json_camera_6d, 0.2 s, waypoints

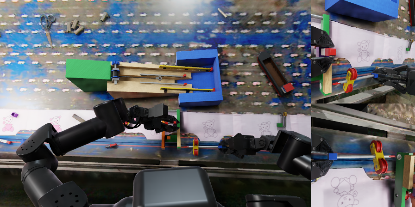R 302 198 1046, -45 22 87, 1 -97 25, 12. L 89 97 1030, 75 24 62, -2 94 -34, 19. Camera 1102, -7 -24 -97
{"right": {"position": [0.302, 0.198, 1.046], "rotation": [-0.893, -0.118, -0.435, 0.007, -0.969, 0.248], "gripper": 0.012}, "left": {"position": [0.089, 0.097, 1.030], "rotation": [0.662, -0.245, -0.709, -0.016, 0.940, -0.340], "gripper": 0.019}}

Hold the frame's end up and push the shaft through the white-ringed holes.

{"right": {"position": [0.300, 0.197, 1.046], "rotation": [-0.892, -0.117, -0.436, 0.007, -0.969, 0.247], "gripper": 0.000}, "left": {"position": [0.089, 0.097, 1.030], "rotation": [0.661, -0.244, -0.709, -0.016, 0.941, -0.339], "gripper": 0.005}}
